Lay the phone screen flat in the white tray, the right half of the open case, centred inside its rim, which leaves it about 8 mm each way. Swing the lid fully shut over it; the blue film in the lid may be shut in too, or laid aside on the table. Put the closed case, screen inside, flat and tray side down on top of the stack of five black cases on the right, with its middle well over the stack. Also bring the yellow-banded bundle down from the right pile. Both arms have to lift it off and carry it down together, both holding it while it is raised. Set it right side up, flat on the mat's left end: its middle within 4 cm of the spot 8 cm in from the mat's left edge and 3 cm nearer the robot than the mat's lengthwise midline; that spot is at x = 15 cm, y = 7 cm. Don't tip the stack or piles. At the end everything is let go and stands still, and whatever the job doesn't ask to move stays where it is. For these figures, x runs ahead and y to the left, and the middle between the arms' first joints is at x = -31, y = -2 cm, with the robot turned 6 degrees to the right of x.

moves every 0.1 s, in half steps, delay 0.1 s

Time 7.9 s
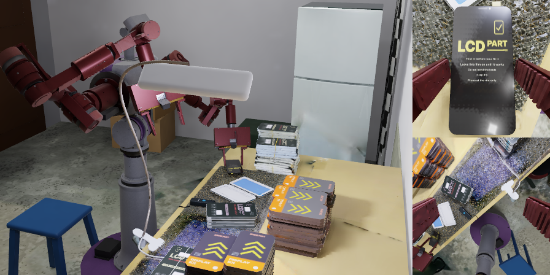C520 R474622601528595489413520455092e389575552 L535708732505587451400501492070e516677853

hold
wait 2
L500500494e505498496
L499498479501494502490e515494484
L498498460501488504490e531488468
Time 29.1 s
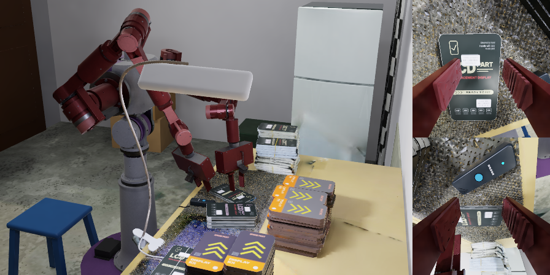C520 R502698651531591529431501573044e449548599 L533702658509599490427499432045e530632756

L496500495e497484492
L496500495e497480492
L497500497
L497500497
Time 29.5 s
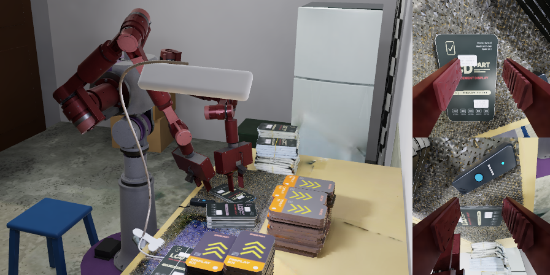C520 R502698651531591529431501573044e449548599 L533702657509599490427500432045e530630755

L497500497
L497500497
L497500497
L497500497e497484492
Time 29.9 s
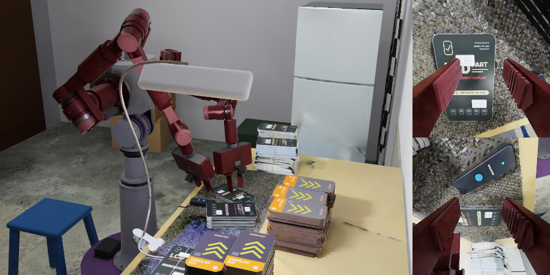C520 R502698651531591529431501573044e449548599 L532702656509599490427500432045e530629755

L497500497e497480492
L499500496
L497500497
L497500497
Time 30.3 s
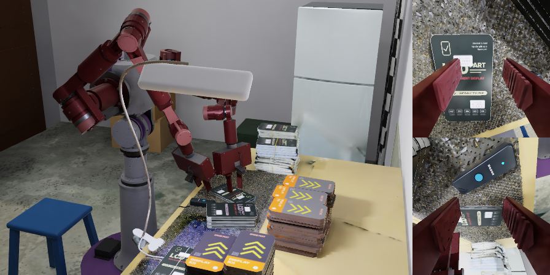C520 R502698651531591529431501573044e449548599 L531702656509599490427500432045e529628754

hold
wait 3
L503504501e505504507
L513510506490498502500e522514532
L521516511477494506500e547530570
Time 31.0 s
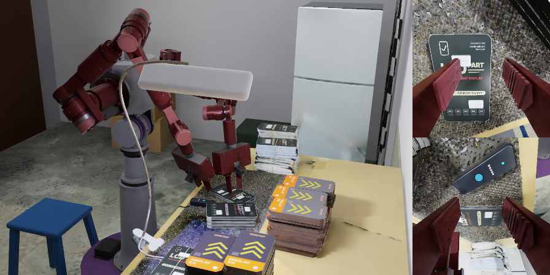C520 R502698651531591529431501573044e449548599 L532702655509599486427497432045e532629758

L528520524469492509500e558544602
L522514530465492510500e556550620
L516504537464492511500e546550628
L506496540466492512500e534544624
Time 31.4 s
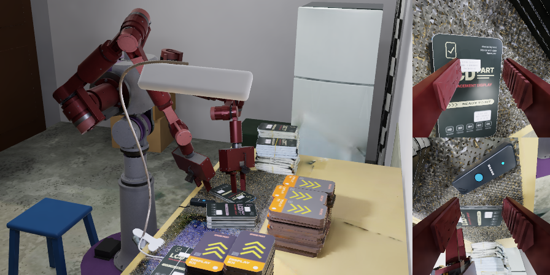C520 R502698651531591529431501573044e449548599 L536705661503593463432475431045e541637778

L500490536472494510500e522534603
L498492524483496506500e511520564
L500498511494498502500e503508525
hold
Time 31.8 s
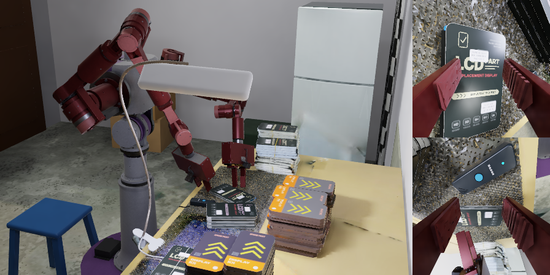C520 R502698651531591529431501573044e449548599 L536704666500587451436463433045e545642793

hold
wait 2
L503502501496498501500e500506511
L508506504487496505500e500520536
L515512512476494509500e499536566
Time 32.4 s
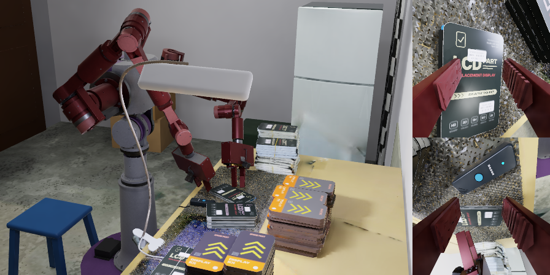C520 R502698651531591529431501573044e449548599 L535704666500586448437460434045e545644796

L518514521468492512500e494548594
L518510532465492510500e486552607
L516506539465492510500e478548610
L511502543467492510500e476538603
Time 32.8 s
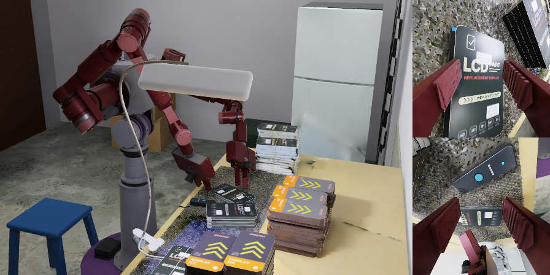C520 R502698651531591529431501573044e449548599 L539705671497569427445438444045e542653816

L505498538473492508500e477528583
L503498526485496505500e484516550
L502500512e494506519
hold
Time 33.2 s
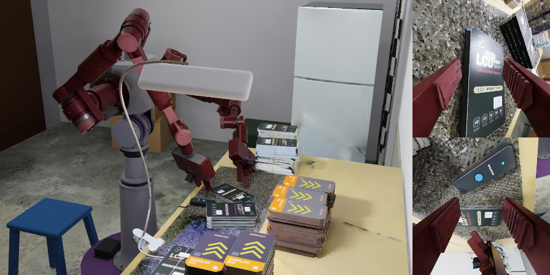C520 R502698651531591529431501573044e449548599 L540706677497559419449430450045e539658829

hold
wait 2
R510508498497500503500e510502511
R528522496489500510500e535510538
R549536501480500520500e558518571
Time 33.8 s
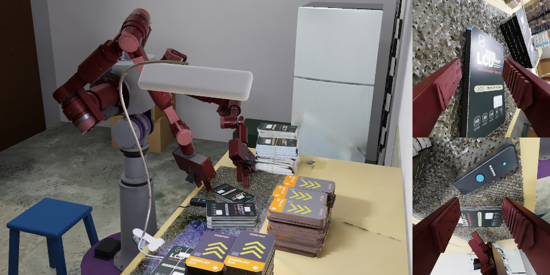C520 R505699650528593525432501573044e453549604 L540706677497559419449430450045e539658830

R560542514477496523500e572530593
R557536535478496523500e570536600
R544526544482498521500e556534588
R526516537488498513500e534526558
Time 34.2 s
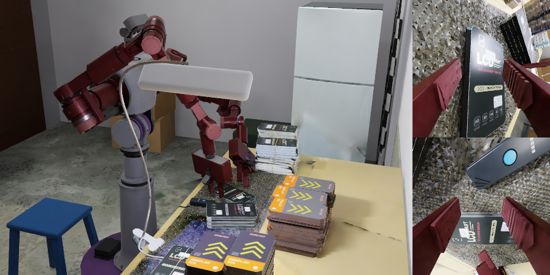C520 R516707654512599510430501572044e463554618 L540706677497559419449430450045e539658830

R509506518496500506500e513510525
hold
hold
hold
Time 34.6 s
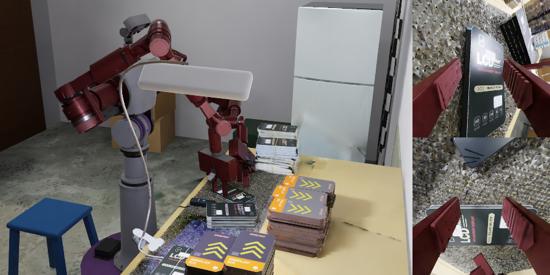C520 R517707658509599508430501572044e467556624 L540706677497559419449430450045e539658829

hold
R500506500 L497504499
R500512500 L497506497
R500514500 L499506496
R502512499 L499506496
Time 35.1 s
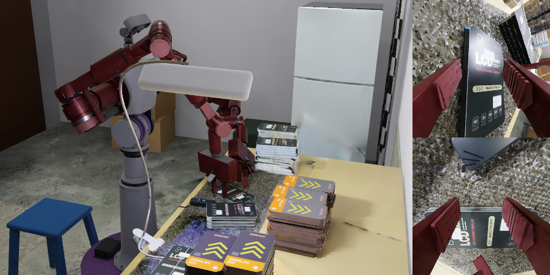C520 R517709657509599508430500572044e467557624 L540705676497558419449429451045e539658829

R503510501e507510489 L499506496
R501510502e505510490 L499506498
R499508503 L497504499
R500506500 L497504499
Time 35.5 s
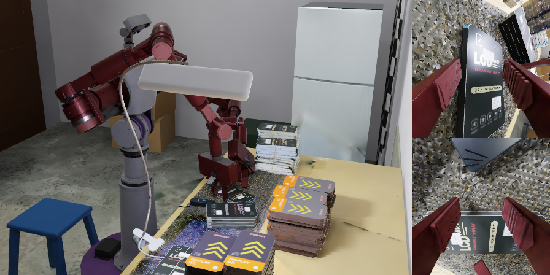C520 R517711657509599508430501572044e469559623 L539706675497558419449429451045e538659829

R500506500 L499504498
R500506500 L499504498
R500506500 L500504500
R502506499 L498504501
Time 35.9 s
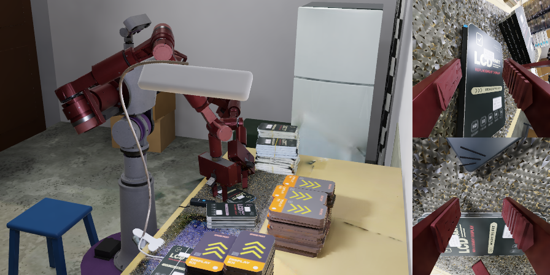C520 R517712658509599508430500572044e469560623 L539707675497558419449429451045e538659828

R500506500 L500504500
R501504502500502500500 L499504498
R501504502
R500504500 L497502499
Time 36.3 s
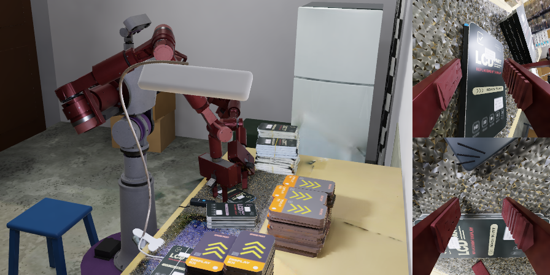C520 R517713658509599508431500572044e470561624 L539707675497558419449429451045e538660828

R500506500 L500504500500502500500
R500506500
R500504500 L500502500
R500504500 L499502498
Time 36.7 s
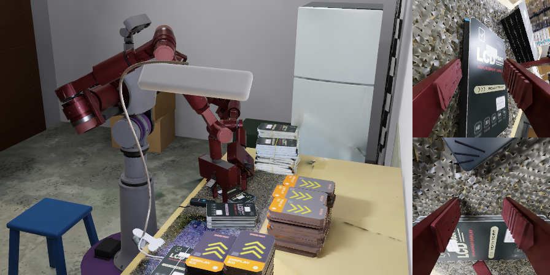C520 R517714658509599508431500572044e471562624 L539709675496558419449429452045e538660828

R502506499 L497504499
hold
hold
hold
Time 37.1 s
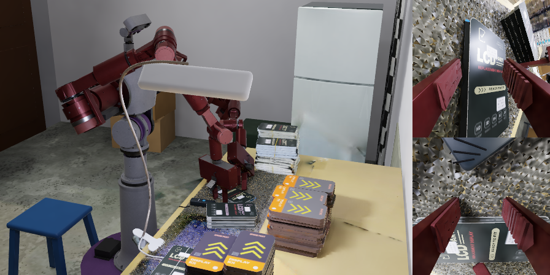C520 R518715658509599508431500572044e471562624 L539708675496558419448429452045e538660828

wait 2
L499502496
R501502502 L496504495
L494502496
L494502496
R501502502 L496500495
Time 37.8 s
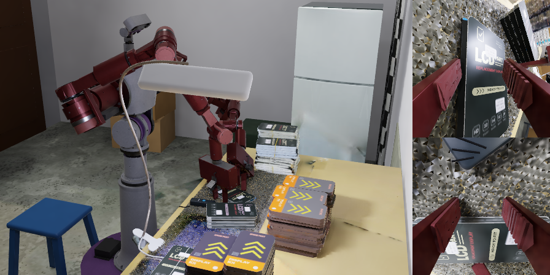C520 R518715658509599508431500572044e471562624 L538709674496558419448429452045e538660827

R501502502 L497500497
R503502501 L497500497
hold
L497500499
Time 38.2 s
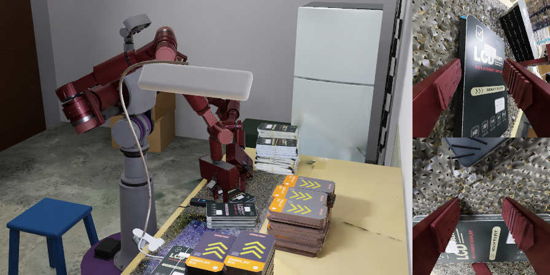C520 R518715658509599508431500572044e471563624 L537709673496558419448429452045e538661826

R503502503 L497500497
R504502505 L497502497
R503500503 L497500497
R503500503 L497500499
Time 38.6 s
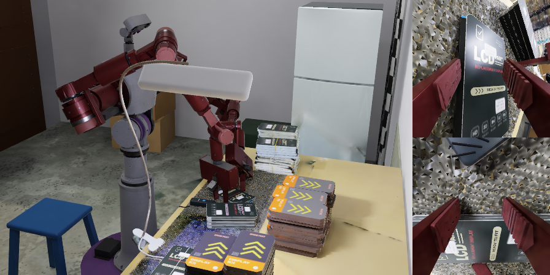C520 R518716658509599508431500572044e472563625 L537709673496558419448430452045e538661826

R503502503 L497500497
R503502503 L495502498
R504500505 L495500498
R504500505 L497500497
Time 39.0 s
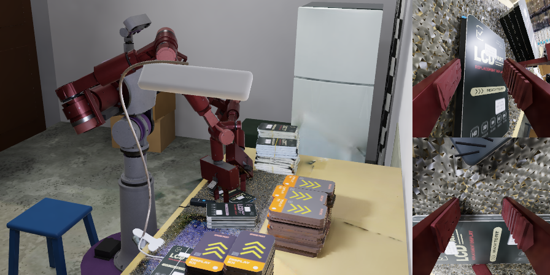C520 R519716658509599507431501573044e472563625 L537709672497558419448430451045e537662825

R506500504
R503500503
hold
hold
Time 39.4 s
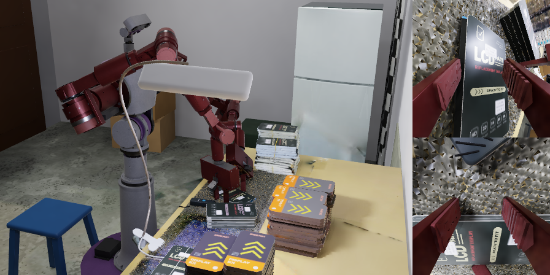C520 R519716658508599507432500573044e472563625 L537709672497559419448430451045e537662825

R503500503
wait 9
R503500503 L497500499
R503500503 L497500497
R503500503 L497500497
R506500504 L494500496
R504500505 L495500498
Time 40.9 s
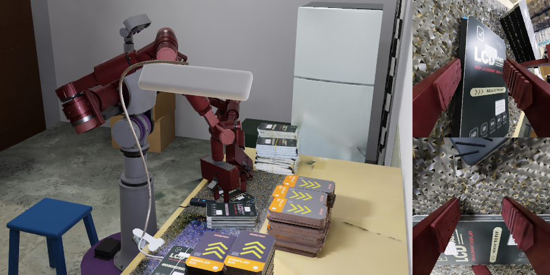C520 R519716658508599507432500573044e472563625 L538709672498559419448430451045e537662825

R503500503
R503500503
R503500503
R503500503
R503500503
R503500503
R504500505
R505500502
R503500503
R503500503
R503500503
R504500505
R506488504 L499488498
R503476503 L499476498
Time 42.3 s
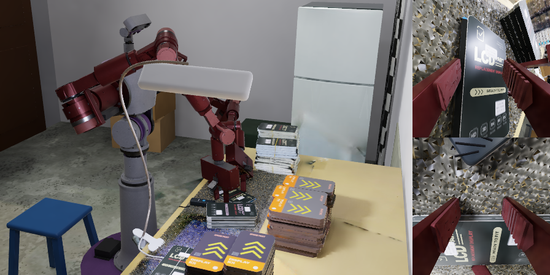C520 R519716658507599507432500573044e472563625 L537709672498559419448431450045e537662825

R501472504 L497470499
R505476502 L497476499
R505476502 L499476498
R503472503 L499472498
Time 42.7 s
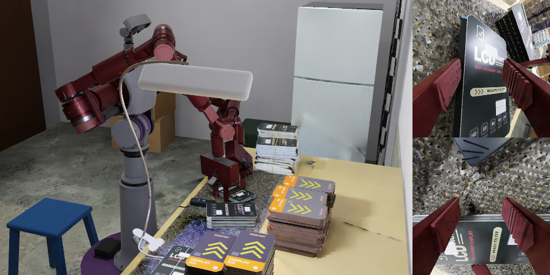C520 R518711657507600506431500573044e469560625 L537705672498559420448431450045e539660825

R504470505 L498470501
R504478505 L498476501
R503478503 L499476498
R503472503 L499472498
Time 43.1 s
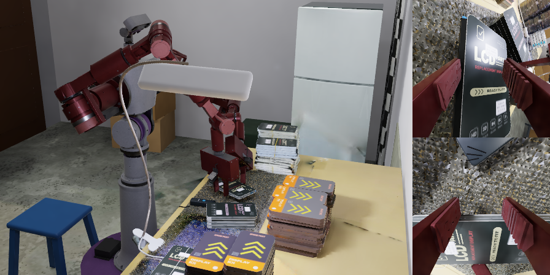C520 R518706658507600506431500573044e467556624 L537700672498559420448431450045e540658824

R506470504 L497470499
R506476504 L497476499
R503488503e495496487 L499488498
R503496503e498502488 L497496499
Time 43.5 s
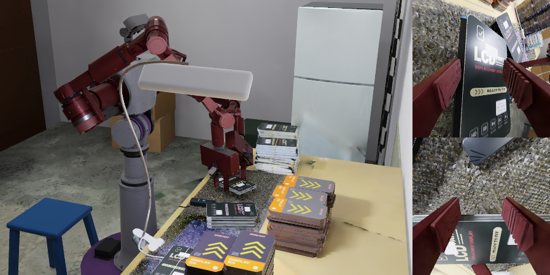C520 R518701658507600506432501573044e465554623 L537695672498559420448431450045e541656824

R504500505
R502500506
R503498503
R503500503
R504500505
R504498505
R503498503
R503500503
R503500503
R503498503
R504498505
R506496494501494497500 L498494490500494500500
R506494481501490497500 L497492480500488500500
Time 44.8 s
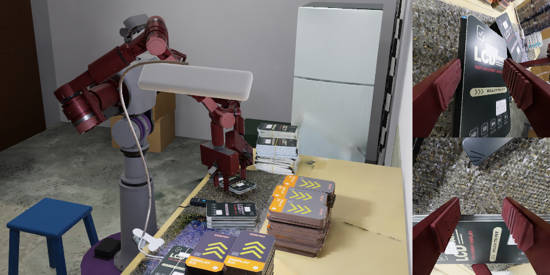C520 R519701657508599506430501572044e464554620 L537695671500560420449431449045e540657823

R504492477502488499500 L494492477497490499500
R506494476500488500500 L494492477498490501500
R507494478500486500500 L494494479500488500500
R506496481502488499500 L494494479500490500500
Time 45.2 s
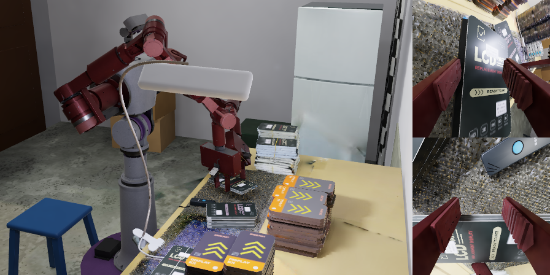C520 R519699651507600507424501566044e463555614 L537694667507559420454431445045e539661818

R507498478502488499500 L494496477500490500500
R506498476501486497500 L493498475500488500500
R505498479501488497500 L492498477498490501500
R506500481500488500500 L494498479498490501500
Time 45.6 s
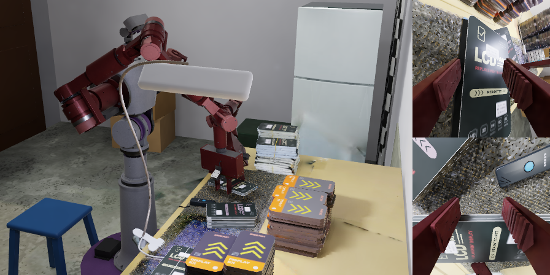C520 R520699645507599508419501559044e462556608 L536693663514559421458431441045e536665812

R507500478500486500500e496518461 L496498476500488500500
R506500481502488499500e496518459 L494498477499490498500
R508500480502488499500 L494498477497490499500
R507500478502486499500 L494498477498488501500
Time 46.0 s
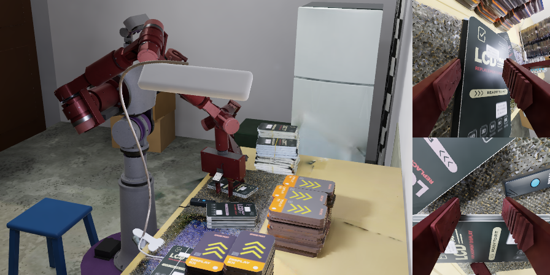C520 R521699640506599508415500552044e461559601 L536694658521559422463431438045e534668805

R505500479502488499500 L494498477500490500500
R505500479502488499500 L493498475500490500500
R505498479500486500500 L493498475498488501500
R504500482500488500500 L492498477498490501500
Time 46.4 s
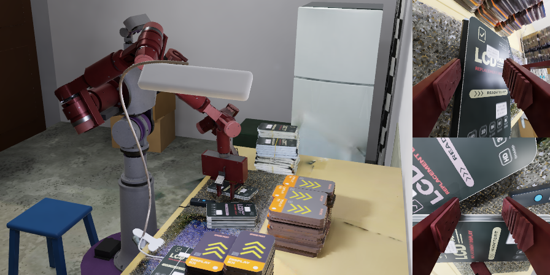C520 R522699634505599509410500544044e460561596 L535694654528559424470431435045e531671798

R506500483502488499500e495514474 L494498477500490500500
R507500478502486499500 L493498475500488500500
R506500481502488499500 L494496477498490501500
R504500482502488499500 L494496477498490501500
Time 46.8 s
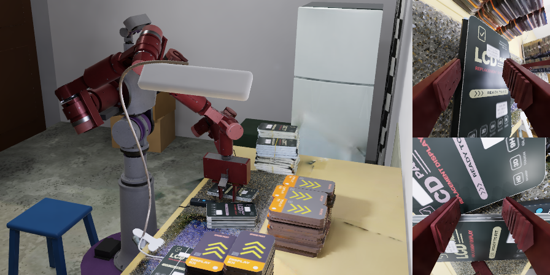C520 R523699629504599509407500537044e459563592 L534694650533559427475431432045e528673792

R505500479501488497500 L493498475498488501500
R506500481499488498500 L493498475500490500500
R506498481500488500500 L493498475500490500500
R506498481502486499500 L493496475498488501500
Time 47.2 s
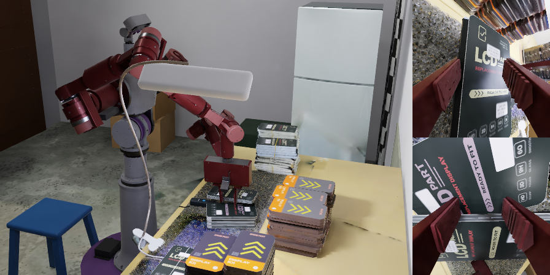C520 R524699623504599509404501528044e457565588 L533694645540560430482431430045e524674783

R505500483502488499500 L494496477498490501500
R506500483502488499500 L493498475500490500500
R505500479500486500500 L494498472499486498500
R504500482500488500500 L494496477497490499500
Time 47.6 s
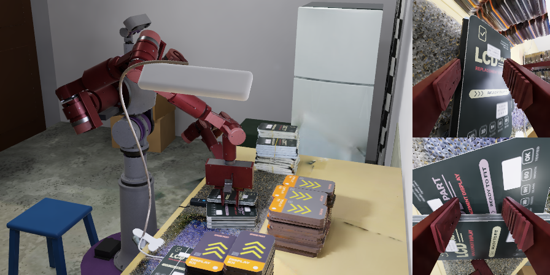C520 R525699618503599510402501519044e456568584 L533695641546560435488431429045e520673776

R505500483503488501500 L494496477498490501500
R506500481503488501500 L495498474500488500500e492480460
R503500484502488499500 L493496475500490500500e497476463
R503500486502488499500 L496494478499492498500
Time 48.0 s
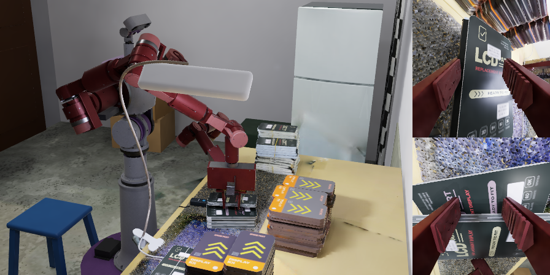C520 R526699613502599510401501511044e456570582 L531695636551560439494431428045e517672768

R503500486500490500500 L494496479497490499500
R504500488500490500500 L494496479498490501500
R503500490502490499500 L496496482500494500500e499476475
R503502490502492499500 L496498484500494500500e504472477
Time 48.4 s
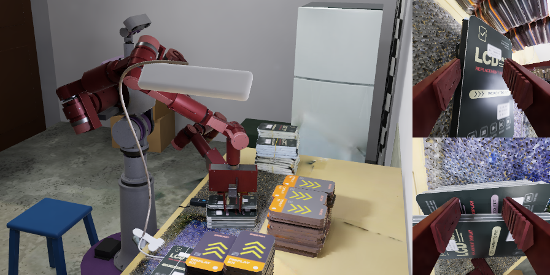C520 R527699610501599510400501504044e455571580 L531695633555560442499431428045e514669762

R504502492502492499500 L498496484497492499500
R502502495501492502500 L496498484497494499500
R502502495501492502500 L497498486500494500500
R503502497502492499500 L498498488500494500500e501476480
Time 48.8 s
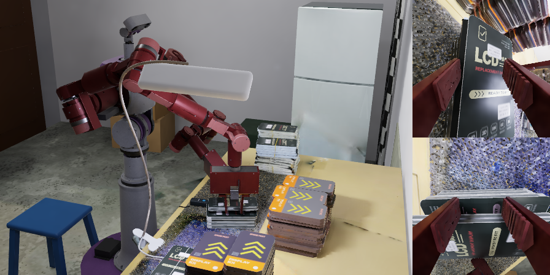C520 R528700607501599510400501499044e455573578 L530695630559560445502431427045e514665758

R500504500 L497500491e509476488
R499506503 L500502494
R499508504 L501504496
R499508504 L501504496
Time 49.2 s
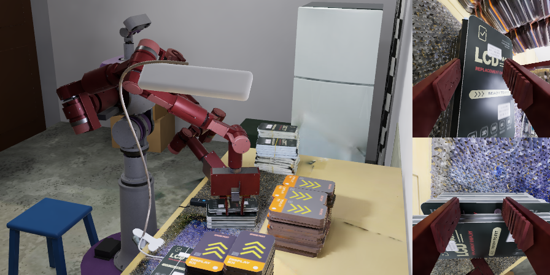C520 R528701606501599510400501498044e455574578 L530696629560560446503431427045e514663756

R499506504 L498502494
R499504504 L499502496e511482496
R499504504 L499502496e514478497
R499506504 L502500495
